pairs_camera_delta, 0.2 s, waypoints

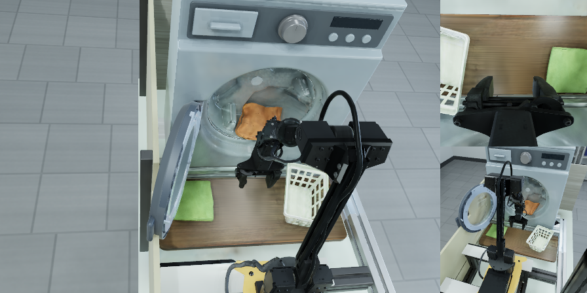R 74 73 874, -19 62 76, -97 -1 -23, 56. Camera 813, 16 -61 -78

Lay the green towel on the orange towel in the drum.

position x=-5 y=+2 z=+0 rotation rx=+4.2 ry=-0.3 rz=-0.7 grip=-14
